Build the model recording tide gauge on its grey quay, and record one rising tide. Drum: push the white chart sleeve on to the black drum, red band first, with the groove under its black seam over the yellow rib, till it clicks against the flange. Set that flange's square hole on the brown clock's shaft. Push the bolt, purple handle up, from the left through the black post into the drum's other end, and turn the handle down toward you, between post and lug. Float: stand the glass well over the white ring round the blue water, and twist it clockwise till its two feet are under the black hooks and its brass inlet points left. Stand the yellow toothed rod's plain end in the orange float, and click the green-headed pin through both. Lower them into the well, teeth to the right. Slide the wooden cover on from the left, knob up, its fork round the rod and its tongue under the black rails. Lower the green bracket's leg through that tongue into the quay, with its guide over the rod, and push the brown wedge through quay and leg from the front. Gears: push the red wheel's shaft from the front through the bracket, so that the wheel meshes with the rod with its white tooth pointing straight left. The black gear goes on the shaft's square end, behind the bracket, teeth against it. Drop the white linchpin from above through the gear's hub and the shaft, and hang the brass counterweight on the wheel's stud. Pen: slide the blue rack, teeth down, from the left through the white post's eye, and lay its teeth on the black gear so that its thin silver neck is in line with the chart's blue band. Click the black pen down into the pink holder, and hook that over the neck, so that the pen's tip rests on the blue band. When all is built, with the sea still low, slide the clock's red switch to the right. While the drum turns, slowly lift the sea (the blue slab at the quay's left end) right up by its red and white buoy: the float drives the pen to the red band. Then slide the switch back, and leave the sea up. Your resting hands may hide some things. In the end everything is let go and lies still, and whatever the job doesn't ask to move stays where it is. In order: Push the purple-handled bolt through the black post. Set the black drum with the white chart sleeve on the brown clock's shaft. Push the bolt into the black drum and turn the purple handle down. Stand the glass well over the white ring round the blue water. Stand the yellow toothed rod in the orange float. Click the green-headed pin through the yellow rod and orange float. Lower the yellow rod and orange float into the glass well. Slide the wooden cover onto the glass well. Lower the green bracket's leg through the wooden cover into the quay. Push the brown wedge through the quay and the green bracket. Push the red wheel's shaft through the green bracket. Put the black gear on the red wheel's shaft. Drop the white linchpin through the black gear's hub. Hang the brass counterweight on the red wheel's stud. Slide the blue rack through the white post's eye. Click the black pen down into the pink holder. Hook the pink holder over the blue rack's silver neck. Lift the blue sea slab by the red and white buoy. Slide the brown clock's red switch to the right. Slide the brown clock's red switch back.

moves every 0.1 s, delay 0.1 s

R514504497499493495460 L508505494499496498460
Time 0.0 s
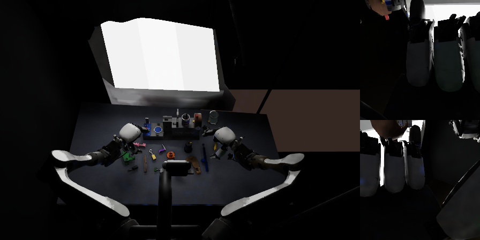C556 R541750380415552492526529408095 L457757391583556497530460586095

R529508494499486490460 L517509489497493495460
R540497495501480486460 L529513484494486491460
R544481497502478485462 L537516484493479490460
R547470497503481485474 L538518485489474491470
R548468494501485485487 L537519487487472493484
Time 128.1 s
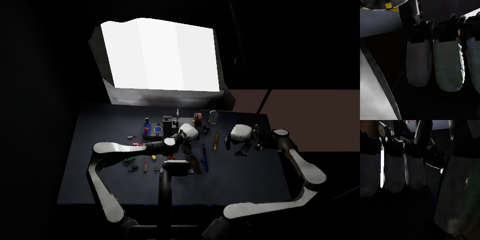C556 R567741368450570449571499430030 L517768392547586483545493589041

L505495498501496499490
L505495501501496499490
L506495502502496499490
L503496504502499500490
L500496505501502500490
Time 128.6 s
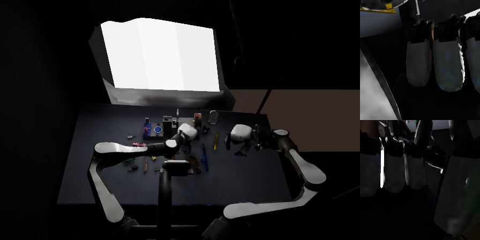C556 R567741368450570449571499430030 L516768392548587488537492592041

L499495505
L498495504501504499490
L498496502501506499490
L500496500501506499490
L501497499501504500490
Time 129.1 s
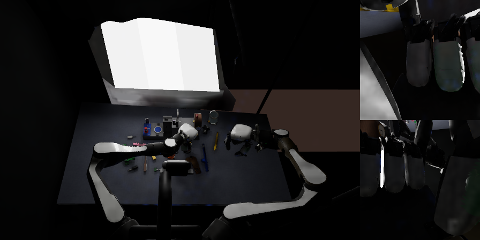C556 R567741368450570449571499430030 L517769392547587484544492589041

L504497499500500499490
L507497500500497498490
L504498502500494499490
L502498503501493500490
L499498502501495500490
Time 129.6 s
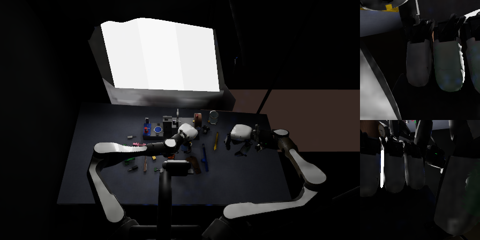C556 R567741368450570449571499430030 L517769392549586486540492591041

L495498502
L496498501501502500490
L498499499500505500490
L501500499500504500490
L504500499
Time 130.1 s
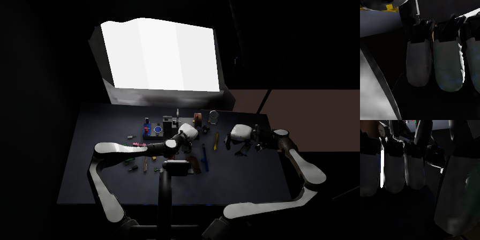C556 R567741368450570449571499430030 L517769392548587486542491590041

L504501499
L501502500
L500502500
L500502499
hold
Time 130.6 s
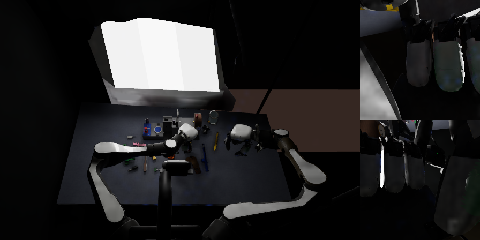C556 R567741368450570449571499430030 L517769392548586486542491590041

L499502499
L500502499
hold
L499502499
L499502499
L498499500
L497497501
L496494502
L498495502
L500493501
L500490501
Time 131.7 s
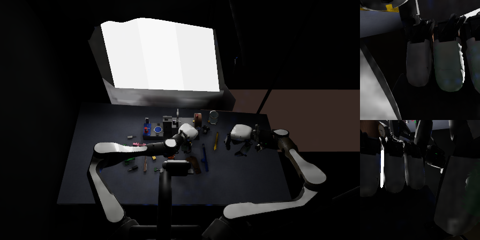C556 R567741368450570449571499430030 L517769392548587485542492590041

L501493500
L504497499
L505499499
L503501500
L501503500
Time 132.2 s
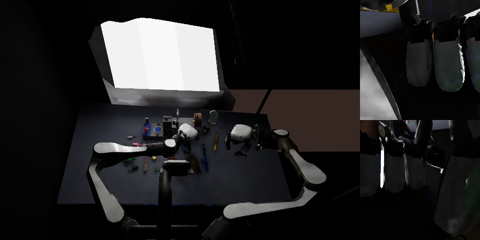C556 R567741368450570449571499430030 L516769392548587486542492590041

L500503500
hold
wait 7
L498499501
L497497502
L496495502
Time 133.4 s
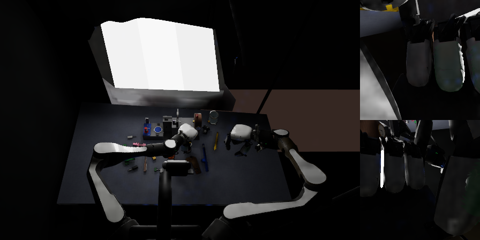C556 R567741368450570449571499430030 L516769392548587486542491590041

L497495502
L499493501
L500491501
L502493500
L504497500
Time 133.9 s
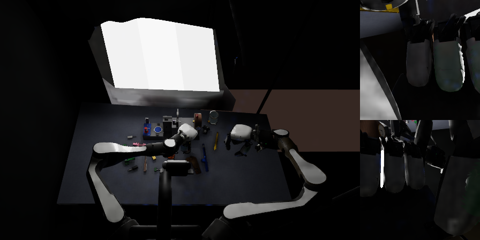C556 R567741368450570449571499430030 L516768392547587485543493590041

L505499499
L503501500
L500503500
L500502500
hold
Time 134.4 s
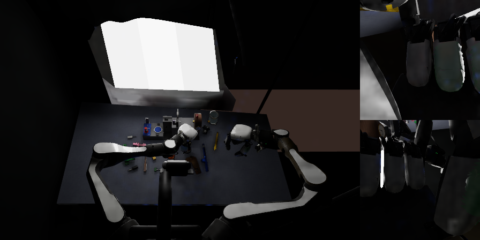C556 R567741368450570449571499430030 L516769392548587486542491590041

hold
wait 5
L498486501
L496470502
R489496503504503501527 L502453498502508495490
R479491505508506503527 L507441496506516491490
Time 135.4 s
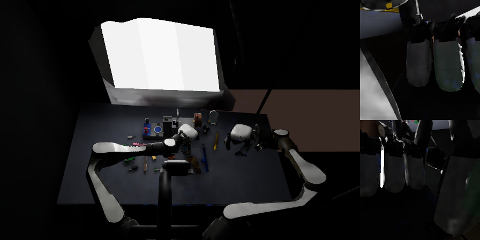C556 R567741368450571450570500429031 L516765390546587483545494589041

R460486507511511506519 L498438484509527488490
R449485509512514508512 L489440472510534487490
R433488510508516508508 L474453465512533485490
R423492509502516507506 L466463464512528480490
R416498504497510503506 L456473470515520479490
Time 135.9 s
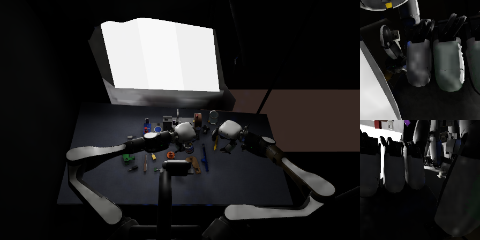C556 R546736376436574478552519417047 L514742377550581470580470552041

R412502498492505500505 L451478473513513477490
R411500496491497494505 L443481484516504479490
R410496493489491491505 L439485492517498480490
R414486490488486491500 L441494498513493486490
R421478495492485490500 L446502501510491491490
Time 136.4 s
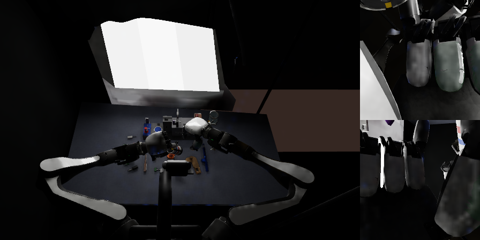C556 R510736378444578472550505413048 L492734368573567483569432526041

R441491492496489494500 L468503502505494496490
R457509487499493497500 L488501499
R480514489500497498500 L499496500
R494509495501498498500 L501494500
R499502499 L502494500
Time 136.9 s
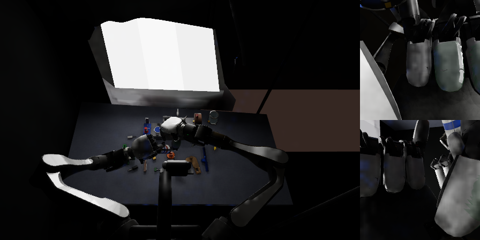C556 R489735375453580462560497420048 L480737368576564492564428527041

L502494500
L502495500
L502496500
L501498500
hold
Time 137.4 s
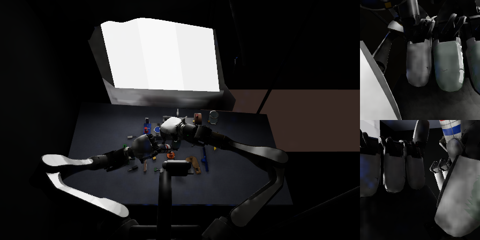C556 R489735375453580462560497420048 L481735368577563492563427526041

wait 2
R496505497499500500506
R493509494498500500506
R494509494499500500505
R494508494500499500505
R494507494500499500505
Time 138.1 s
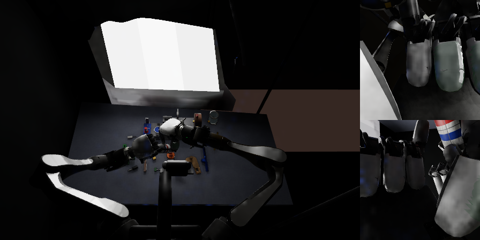C556 R488737374452579462559496419050 L481735368577563492563427526041

R495506495
R496505495
R496505496
R495506495499500500496
R495506495
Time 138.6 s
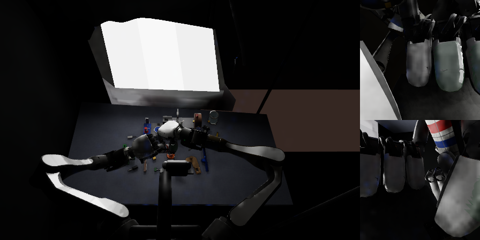C556 R486740373452579461559496419050 L481735368577563492563427526041

R496505495
R498503497500499500492
R499502498500499500492
R499501499499500500495
hold
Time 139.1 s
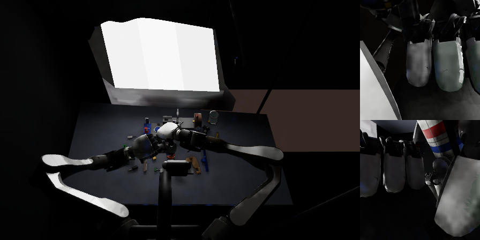C556 R485741371452578461559496419045 L481735368577563492563427526041

hold
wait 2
R500500499500500500486
R500500499500500500486
R501500500500500500491
R501500500500500500491
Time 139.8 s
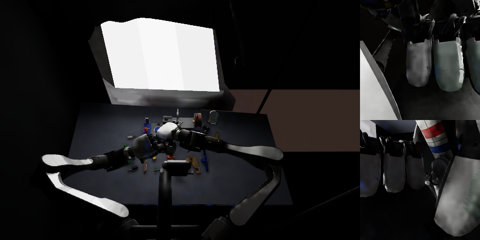C556 R484741371452578460559496419042 L481735368577563492563427526041

R500500500500500500492
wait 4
L500500500500500500514
L500500500500500500513
L500500500500500500508
L500501500500500500505
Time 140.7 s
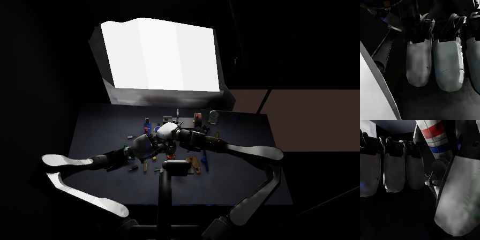C556 R484741371452578460559495419042 L481735368577563492563426526043

hold
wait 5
L490491501
L481483501
R500493509505501498490 L473477503
R499486517509503496490 L470475505
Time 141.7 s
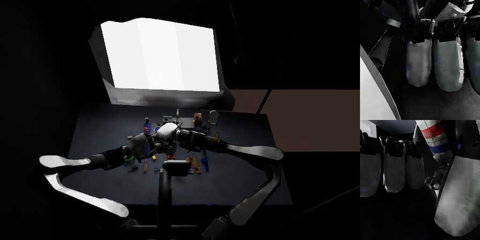C556 R485742371453579461559495419042 L478732368578562490562426526044

R506493527514507488490 L478472508504498498480
R513505532517511482490 L487470512506497496480
R522513537520517477490 L496465514507497492487
R527515540522520476490 L500461516507497490495
R528510536525522478490 L505455530503495482500
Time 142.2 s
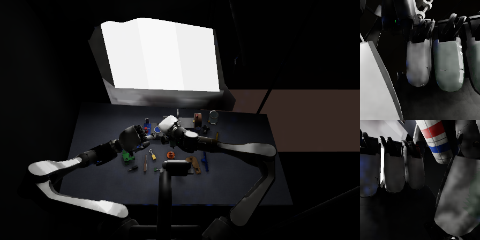C556 R492742386472596492542505409042 L472718372582557496556420523029

R528505531527523481490 L507451543500494476500
R525501522529523486490 L512479557489494475500
R523499516530522490490 L520510561479497477500
R523506504528520492490 L527542556474499482500
R525514497526519493490 L532557546474501485500
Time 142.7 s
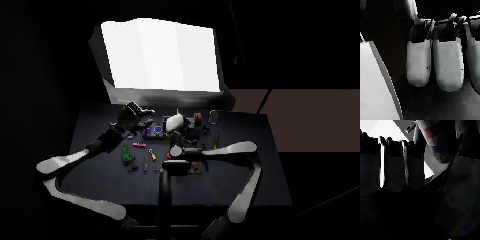C556 R507743400503590543510543410042 L474706396598522500520412542029

R517518503515512495490 L533568534474501488500
R508516514506505497490 L532573527475500490500
R501506523503501499490 L527569517479500492500
R501499525 L523563511482499493500
R501498516 L523546507487499495500
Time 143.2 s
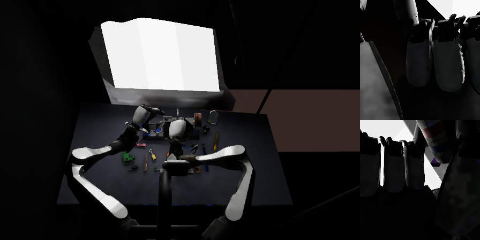C556 R512750405515581557501558418042 L484735411600502498503433574029

R500496507 L523532506491499497500
R500497502 L516516502495500498500
R499497501 L508506500
R500497501 L503502499
R500497501
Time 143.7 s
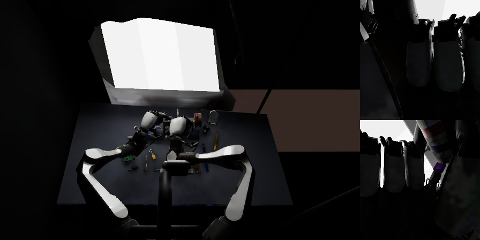C556 R513750407515580557501558419042 L491746412600498498500442581029

R500497501
hold
hold
hold
hold
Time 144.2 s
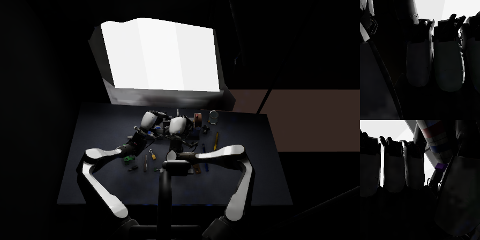C556 R513749408515580558501559419042 L491746412600498498500442581029

L506499501
L510498501501499500500
L511496501
L510497499
L511499498
L511500498
L511499499
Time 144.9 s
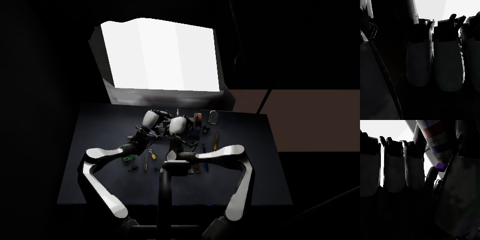C556 R513749408515580558500559419042 L494745414600498500499440580029

L508499499
L507499499500501499493
L506500499500501499493
L505501499500500500487
L503501499500500500490
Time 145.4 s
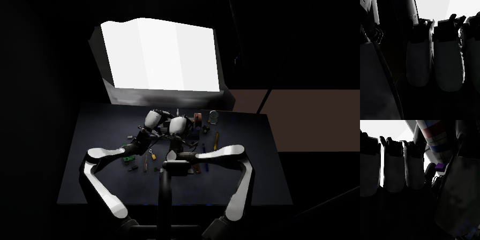C556 R513749408515580558500559419042 L496744413600498500499440580023

L502500499500500500494
hold
hold
hold
hold
L501500499500500500486
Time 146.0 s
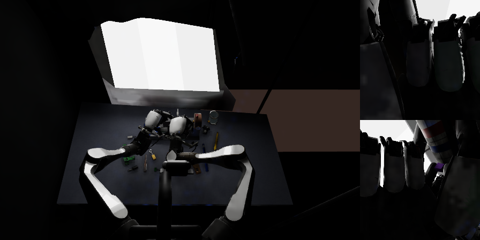C556 R513749408515580558500559419042 L497745413600498500499440580016

L501500500500500500486
L500500500500501500490
L500500500500501500491
L500500500500500500491
hold
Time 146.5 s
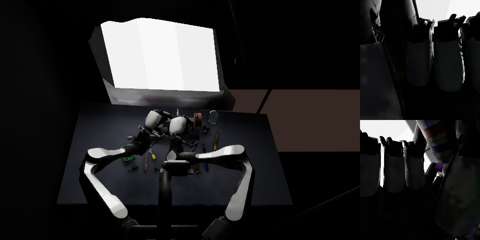C556 R513749408515580558500559419042 L497745413600498500499440580014

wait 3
R500500500500501500490 L497497502493500500491
R501500500500502500490 L495495504487500500491
L495495505484500500491
L494495505483499500491
L494496504483500501491
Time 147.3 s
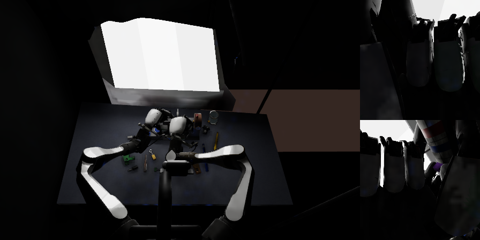C556 R513749408516580558499559419042 L497744415600497500499455589014

L494496504483500501491
L493496504483500500491
L493496504483500500491
L492496505483500500491
L491496505483499500491
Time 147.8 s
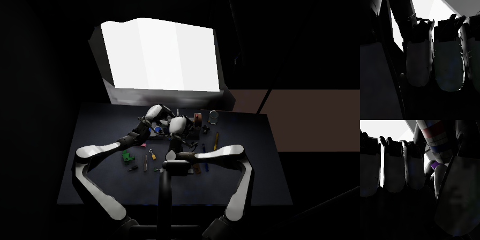C556 R513749408516580558499559419042 L497743417600498500500483599014

L490496505483499500491
L491496505483500500491
L494498504489500500491
L498498502496500500491
L499498500
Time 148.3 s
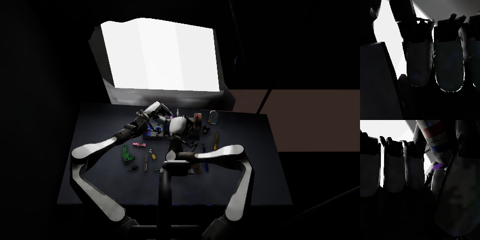C556 R513749408516580558499559419042 L494743419600500500500507600014

L499498500
L499498500
L499498500
hold
hold
hold
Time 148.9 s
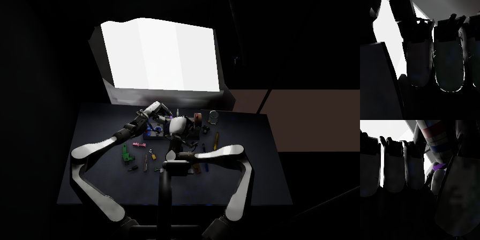C556 R513749408516580558499559419042 L493743419600500500500508600014

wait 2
R499500501
R498500503
R498500504
R499501504
R500501503
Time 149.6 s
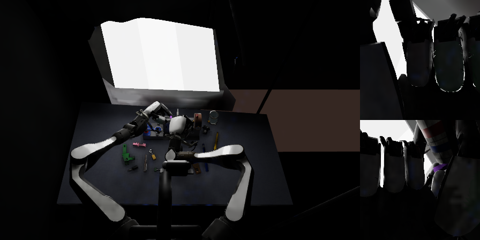C556 R513749409516580558499559419042 L493742419600500500500508600014

R500501504
R499501504
R499501504
R499500504
R499500503
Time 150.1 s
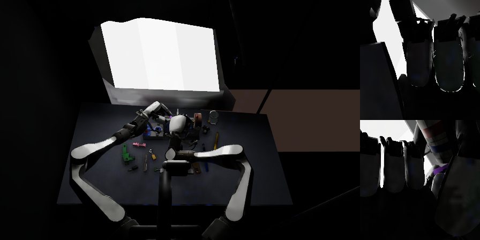C556 R513749410517580558499559419042 L493742419600500500500508600014

R500500503
R500501504
R500501506
R500501507
R499501507
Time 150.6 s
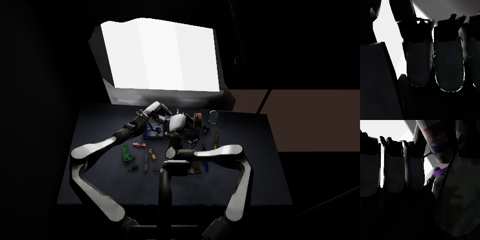C556 R513750412517580558499559419042 L493742419600500500500508600014

R499501507
R499501507
R499501506
R500501507
R500501507
